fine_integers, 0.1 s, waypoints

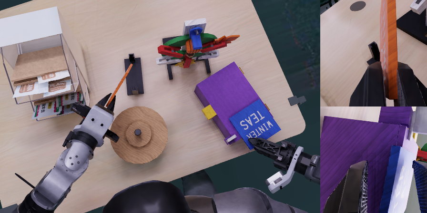R 102 -267 74, 69 63 -36, 27 25 93, 28. L 300 11 164, 67 -65 -36, -74 -63 -23, 5. Camera 93 -26 968, 19 -7 -98, -34 -94 0
10183,-26670,7373,9157,20846,14226,2757,29963,1138,16374,20791,-11645,15727,495

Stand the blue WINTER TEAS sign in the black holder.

10447,-26419,7988,9075,20847,14260,2156,28997,2443,17789,19254,-12768,16792,0
